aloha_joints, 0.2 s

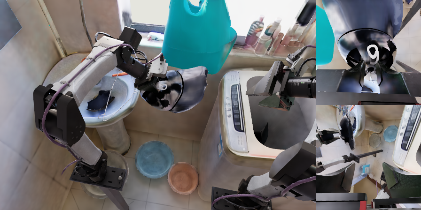R joints -22 81 93 -87 -51 -12, 252 -235 790, 44 66 -61, 13 -72 -68, 77. L joints -13 86 82 -62 46 75, 298 98 717, 12 -76 -64, -97 5 -24, 28. Camera -200 -7 1288, 58 12 -80, 19 -98 0
[-0.234, 1.495, 1.439, -1.088, 0.800, 1.315, 0.32, -0.379, 1.417, 1.631, -1.523, -0.886, -0.201, 0.89]

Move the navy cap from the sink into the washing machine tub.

[-0.302, 1.549, 1.533, -0.972, 0.881, 1.390, 0.00, -0.336, 1.317, 1.559, -1.428, -1.010, -0.037, 0.90]
